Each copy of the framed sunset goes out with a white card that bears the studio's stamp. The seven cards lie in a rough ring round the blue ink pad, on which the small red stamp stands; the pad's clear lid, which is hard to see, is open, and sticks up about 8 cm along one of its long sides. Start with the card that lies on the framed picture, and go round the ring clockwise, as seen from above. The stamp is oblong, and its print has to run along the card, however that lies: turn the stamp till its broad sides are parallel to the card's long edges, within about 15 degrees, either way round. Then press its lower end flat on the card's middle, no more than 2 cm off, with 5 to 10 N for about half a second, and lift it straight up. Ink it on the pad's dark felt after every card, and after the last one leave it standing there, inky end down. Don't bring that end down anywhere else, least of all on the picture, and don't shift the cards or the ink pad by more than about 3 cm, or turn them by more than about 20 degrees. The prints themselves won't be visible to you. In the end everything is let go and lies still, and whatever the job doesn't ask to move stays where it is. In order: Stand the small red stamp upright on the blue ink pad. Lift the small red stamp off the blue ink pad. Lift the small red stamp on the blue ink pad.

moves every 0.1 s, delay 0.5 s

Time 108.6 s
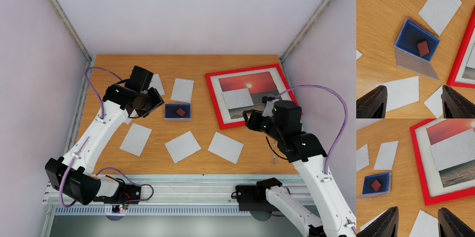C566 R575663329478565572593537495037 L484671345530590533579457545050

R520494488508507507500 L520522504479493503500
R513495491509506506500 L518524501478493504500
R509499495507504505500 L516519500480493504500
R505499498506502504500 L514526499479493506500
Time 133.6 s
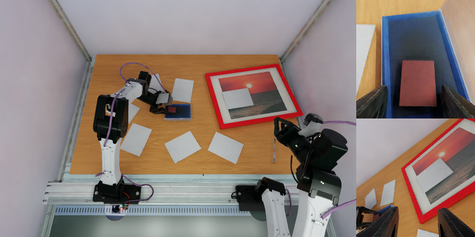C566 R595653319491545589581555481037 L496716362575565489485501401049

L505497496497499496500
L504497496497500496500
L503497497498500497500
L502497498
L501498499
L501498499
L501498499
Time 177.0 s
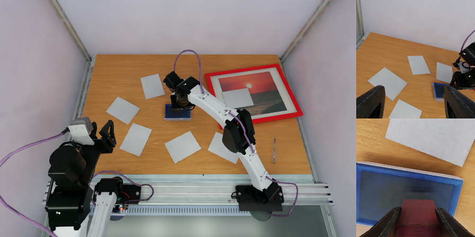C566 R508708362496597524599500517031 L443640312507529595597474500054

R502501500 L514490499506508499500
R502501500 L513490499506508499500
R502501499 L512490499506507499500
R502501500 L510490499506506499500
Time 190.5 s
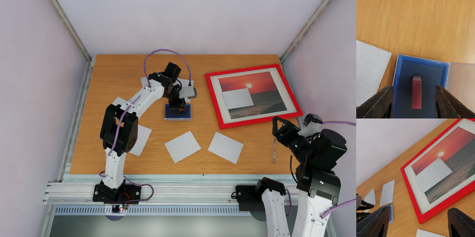C566 R595654319491545589581555480054 L512703361548588506516499401037

R499497500 L500513504
R499497500 L500513504
R499497500 L500513504
R500497500 L499516503501499500500
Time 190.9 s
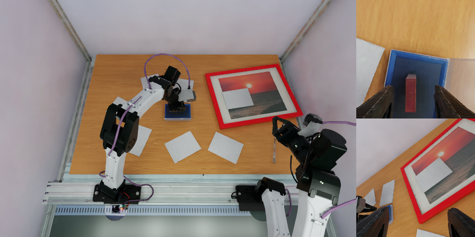C566 R595654319491545589581555480054 L512707360548588506516498401037

R500497500 L499515502
R500497500 L499512502
R500497500 L500509503
R500497500 L500507504
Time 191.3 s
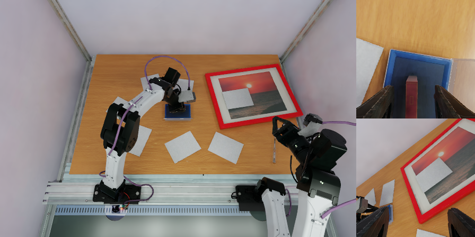C566 R595654319491545589581555480054 L512709360548588506516498401037

R500497500 L499507503
R500497500 L499507502
R500498500 L499507502
R500498500 L499507502
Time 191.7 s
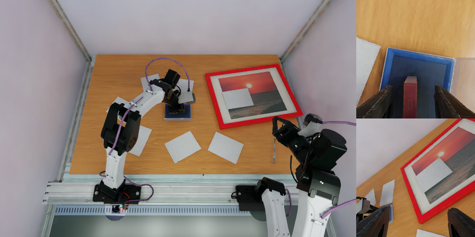C566 R595654319491545589581555480054 L512711360548588506516498401037

R500498500 L499507502
R500498499 L499506502
R500498499 L499505502
L499502502
hold
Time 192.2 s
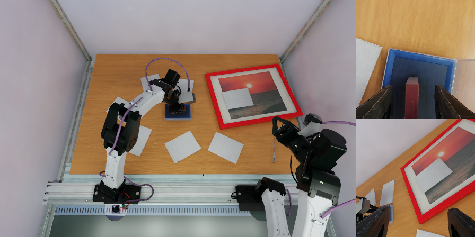C566 R595654319491545589581555480054 L512711361548587507516499401037

hold
hold
hold
hold
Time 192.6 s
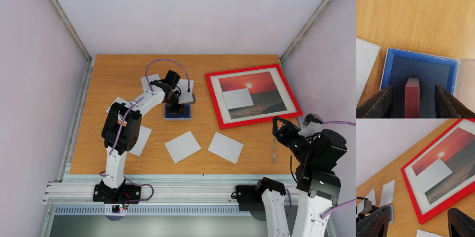C566 R595654319491545589581555480054 L512713361548587507516499401037

hold
L499500500500499500470
L499500500500499500470
L499500500500500500482
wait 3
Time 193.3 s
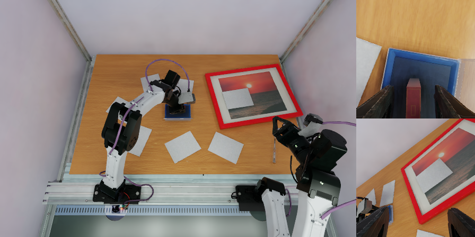C566 R595654319491545589581555480054 L512713361548587507517499401025

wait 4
L500482500
L501464500
L514446495501505500500
L527431493502510500500
L539438486503513499500
L545457476501515501500
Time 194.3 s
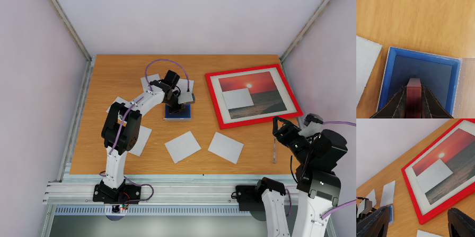C566 R595653319491544589581555481054 L512713361548587507517499402010

L545482466497515503500
L531498472495511504500
L529499474496510503500
L531495475499509502500
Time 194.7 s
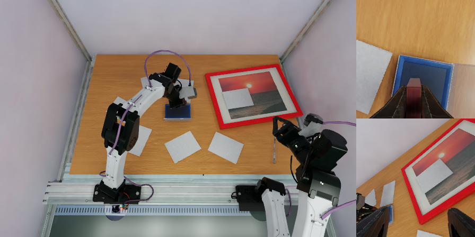C566 R595653319491544589581555481054 L516696364550586509514502401010

L538490474501511500500
L534490477501509500500
L535494472501510500500
L532497471501510501500
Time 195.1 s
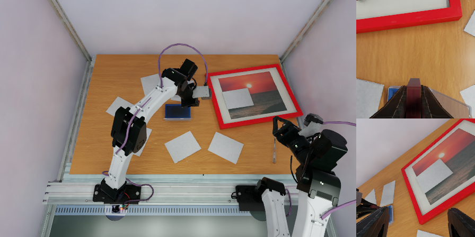C566 R595653319491544589581555481054 L529694355548588500501499400010

L534499469501510501500
L528497476501508500500
L528498471502509500500
L527499469502509500500
